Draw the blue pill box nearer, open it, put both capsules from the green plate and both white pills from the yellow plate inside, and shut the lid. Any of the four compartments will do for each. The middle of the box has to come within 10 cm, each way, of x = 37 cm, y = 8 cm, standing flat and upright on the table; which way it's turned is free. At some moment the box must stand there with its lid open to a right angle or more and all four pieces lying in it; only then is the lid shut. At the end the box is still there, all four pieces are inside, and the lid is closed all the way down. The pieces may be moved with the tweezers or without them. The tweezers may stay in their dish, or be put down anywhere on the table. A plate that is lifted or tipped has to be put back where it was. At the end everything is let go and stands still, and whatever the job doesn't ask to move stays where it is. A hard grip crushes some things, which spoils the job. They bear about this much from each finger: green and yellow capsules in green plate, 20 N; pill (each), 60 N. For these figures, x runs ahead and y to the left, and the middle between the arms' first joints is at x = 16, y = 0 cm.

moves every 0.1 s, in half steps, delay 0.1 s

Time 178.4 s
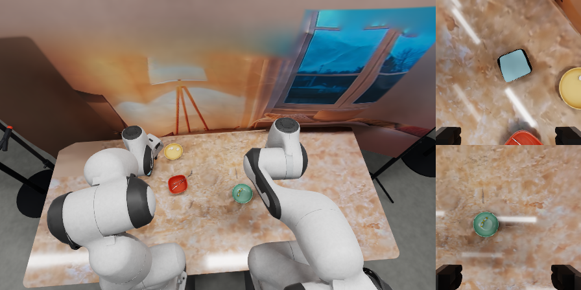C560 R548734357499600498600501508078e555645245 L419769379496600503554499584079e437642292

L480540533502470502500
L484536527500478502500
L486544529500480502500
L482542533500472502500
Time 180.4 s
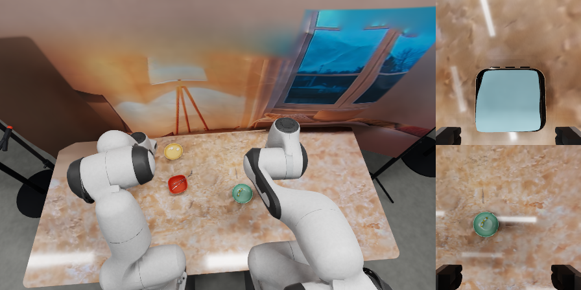C560 R548734357499600498600501508078e555645245 L412800392493600501519500598079e429660323

hold
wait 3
L502508502
L506514502
L504514502
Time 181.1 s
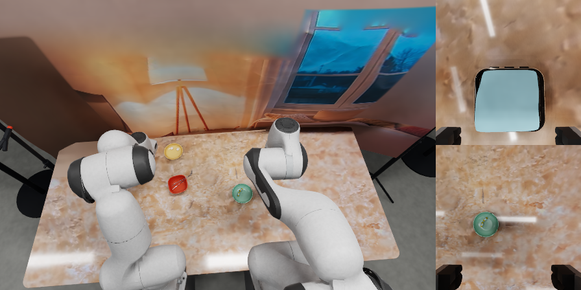C560 R548734357499600498600501508078e555645245 L412800392493600501519500598079e430660323

L502514502
L500512500
L502516500
L500514502
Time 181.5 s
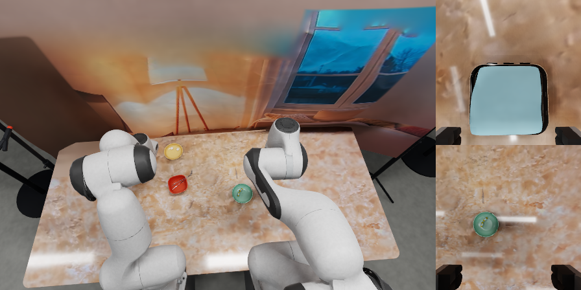C560 R548734357499600498600501508078e555645245 L413803392493600501519500598079e430662325

L498510502
L498506502
hold
hold
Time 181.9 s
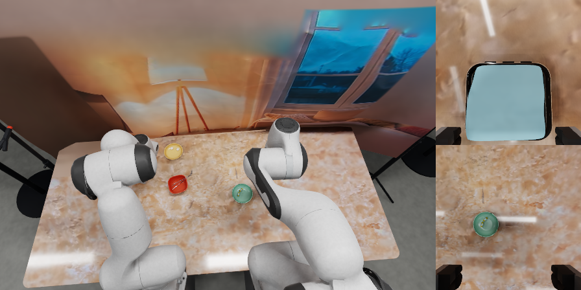C560 R548734357499600498600501508078e555645245 L412805392493600501519500598079e430663326

hold
L502504500
L502504500
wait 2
L500500500500500500495
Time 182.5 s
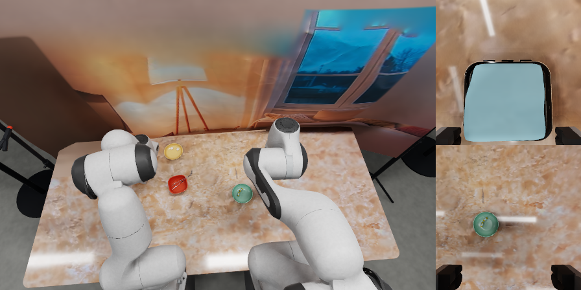C560 R548734357499600498600501508078e555645245 L413805392493600501519500598079e430663327

L500500498500500500495
L500500498500500500494
L500500498500500500495
L500500500500500500495
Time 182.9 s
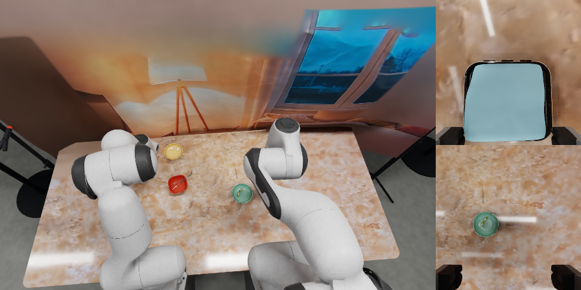C560 R548734357499600498600501508078e555645245 L413805392493600501519500598072e430663327

L500500500500500500507
hold
hold
hold
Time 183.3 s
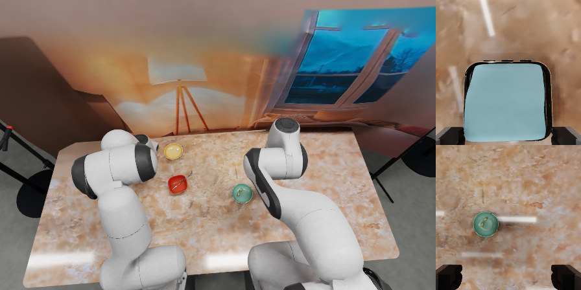C560 R548734357499600498600501508078e555645245 L413805392493600501519500598072e430663327

L513498487500506500500
L525496475500514500500
L539496454500522500500
L539496444500526500500
L527496455500520500500
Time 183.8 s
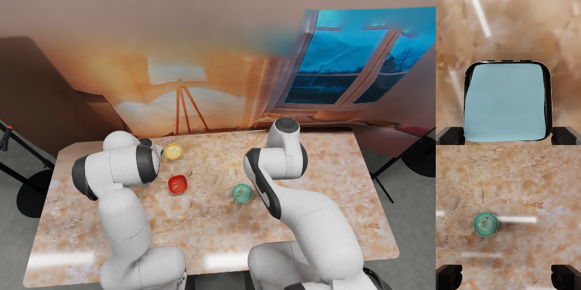C560 R548734357499600498600501508078e555645245 L418805386493600502532500595072e431661325

L521496453500520500500
L521498447500524500500
L523498441500522500500
L517494441500522498500
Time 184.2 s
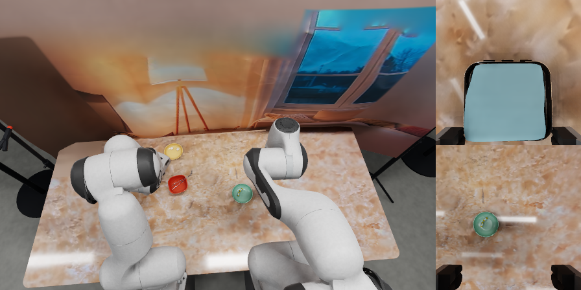C560 R548734357499600498600501508078e555645245 L423805376494600502545501589072e433658322

L515494441500524498500
L513494443500520498500
L513494441496520494500
L516492439492524492500
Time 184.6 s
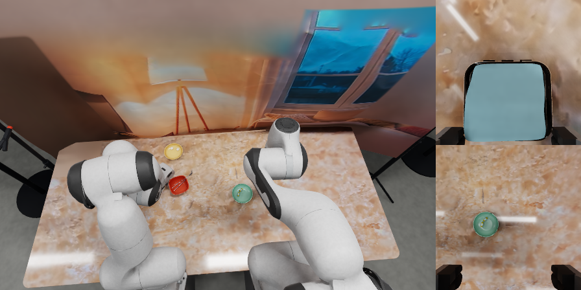C560 R548734357499600498600501508078e555645245 L427804362496600503561500579072e433654317

L509490448492518492500
L511486449491520489500
L521486445485526487500
L512490461490516491500
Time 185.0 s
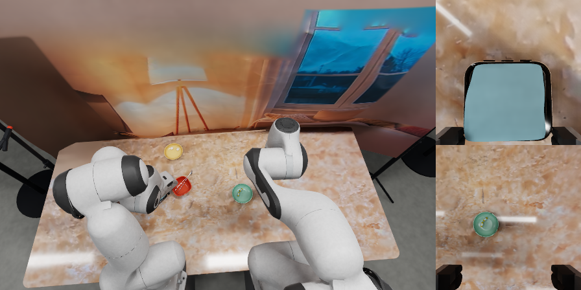C560 R548734357499600498600501508078e555645245 L431803350503600495573501568072e428651311

L512488467490514491500
L526488461485522487500
L527482453477524483500
L522480461477524485500
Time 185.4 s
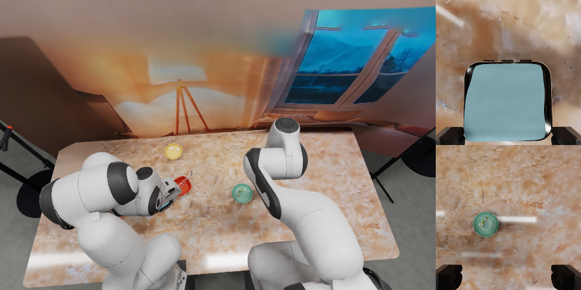C560 R548734357499600498600501508078e555645245 L435801342509599486581501558072e424649305

L536480474475522487500
L541480482475522489500
L541480490475522487500
L540482494473518486500
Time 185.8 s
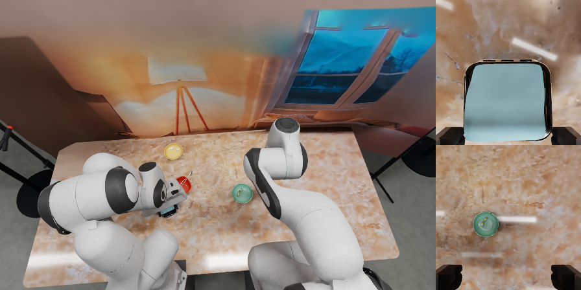C560 R548734357499600498600501508078e555645245 L441798335515593467590501543072e425647301

L546484503471516488500
L550486509471518490500
L551484517471518490500
L549486521469516490500
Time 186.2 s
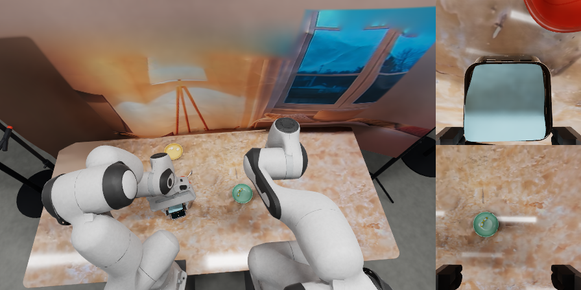C560 R548734357499600498600501508078e555645245 L450794335516583446595501530072e424649305

L541486524466512492500
L533488526466510494500
L515492517480506497500
L507492518478502497500
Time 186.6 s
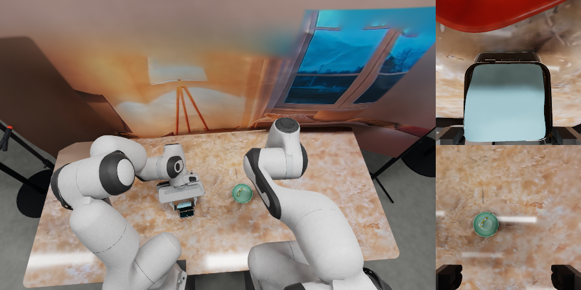C560 R548734357499600498600501508078e555645245 L460791339515566426598501520072e418659318

L507490514472502494500
L509492519478502495500
L503496520480500497500
L497490512476502497500
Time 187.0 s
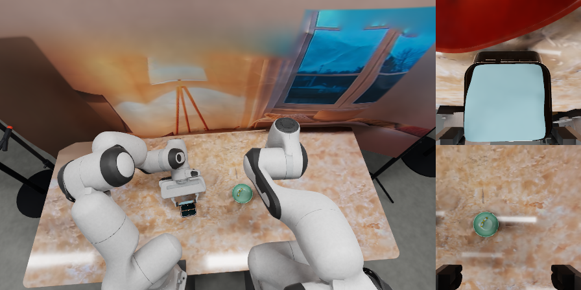C560 R548734357499600498600501508078e555645245 L461791342516554417598500519072e415666325

L499492518476500495500
L501496518478500495500
L497492514476500495500
L499492516480500495500
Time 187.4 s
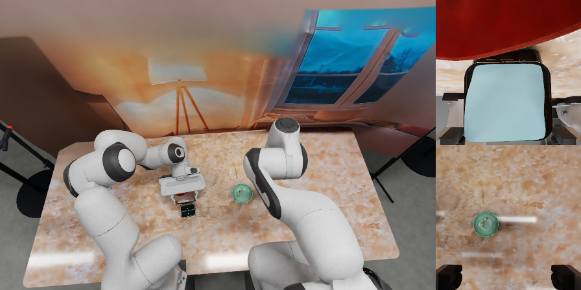C560 R548734357499600498600501508078e555645245 L460789343516538409598501518072e414674331

L501498514486500497500
L502494508488500497500
L502494506492500498500
L500498506
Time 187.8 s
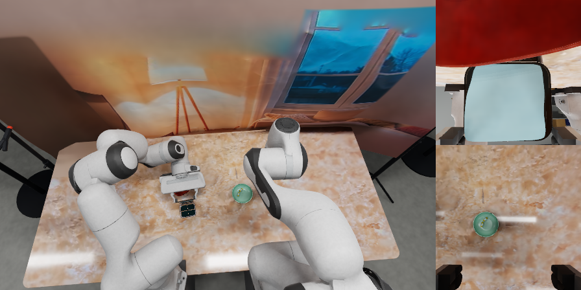C560 R548734357499600498600501508078e555645245 L460789345517528406598501518072e413679334

hold
L500496502
L500496502
L500496502
L500496502
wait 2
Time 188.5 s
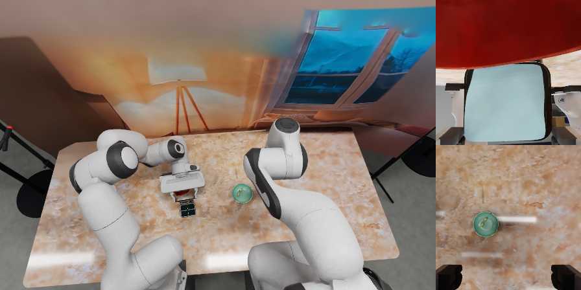C560 R548734357499600498600501508078e555645245 L460788346517527405598501518072e413680335

hold
L500500500500500500514
L500500500500500500507
L500500500500500500506
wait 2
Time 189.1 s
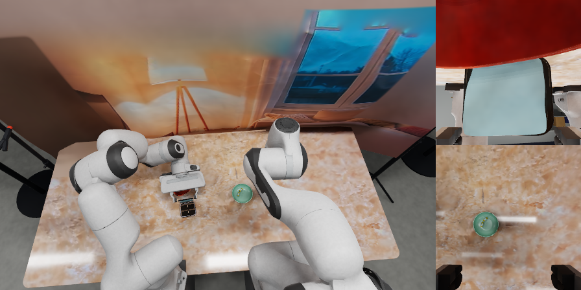C560 R548734357499600498600501508078e555645245 L460788346517527405598501518077e413679335

hold
L500494500514500503500
L502488498526500506500
L501482486536500506500
L501486478538500506500
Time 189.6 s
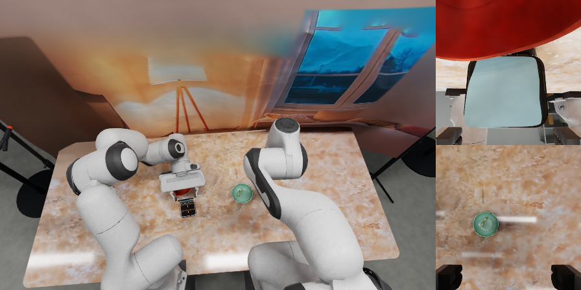C560 R548734357499600498600501508078e555645245 L461787346516539409598501518077e415673330

L502498472538498506500
L504502468538498506500
L506512470538500506460
L504518474540500506460
